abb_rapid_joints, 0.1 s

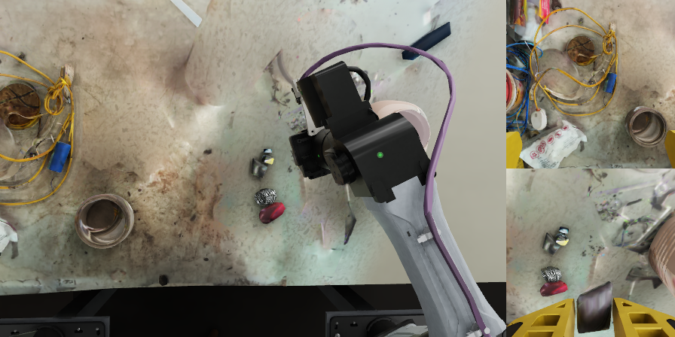R joints 25 111 108 -82 0 8, 347 -144 178, 9 5 -99, 29 -96 -2, 21. L joints 12 78 98 -82 7 11, 282 347 308, 48 -2 -88, -3 -100 1, 93. Camera 299 6 860, 2 -8 -100, 0 -100 8
T_ROB_R: MoveAbsJ [25.1,111.0,108.4,-81.7,-0.2,8.4], vmax, fine, tool0;
T_ROB_R: g_MoveTo 20.8;
T_ROB_L: MoveAbsJ [12.0,77.7,97.8,-82.2,7.2,11.4], vmax, fine, tool0;
T_ROB_L: g_MoveTo 93.0;

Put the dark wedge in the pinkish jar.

T_ROB_R: MoveAbsJ [16.8,108.1,113.7,-90.5,-0.4,8.1], vmax, fine, tool0;
T_ROB_R: g_MoveTo 0.0;
